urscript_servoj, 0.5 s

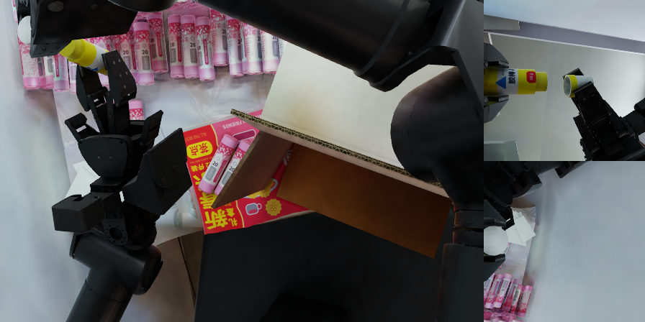R joints -75 -6 62 -79 -35 42 75, 400 180 445, -44 67 -59, 87 49 -10, 28. L joints 32 23 -19 -123 1 -24 30, 382 179 339, 93 3 35, 1 -100 6, 29. Camera 288 -180 867, -5 31 -95, -1 -95 -31
servoj([-1.3113, -0.1127, 1.0809, -1.3785, -0.6069, 0.7417, 1.3151]) # right
rq_move(186) # right
servoj([0.5629, 0.3940, -0.3315, -2.1392, 0.0105, -0.4170, 0.5190]) # left
rq_move(185) # left

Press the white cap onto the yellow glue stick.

servoj([-1.3208, -0.1209, 1.1017, -1.3836, -0.6444, 0.7326, 1.2861]) # right
rq_move(226) # right
servoj([0.5571, 0.3940, -0.3326, -2.1416, 0.0045, -0.4245, 0.5191]) # left
rq_move(227) # left
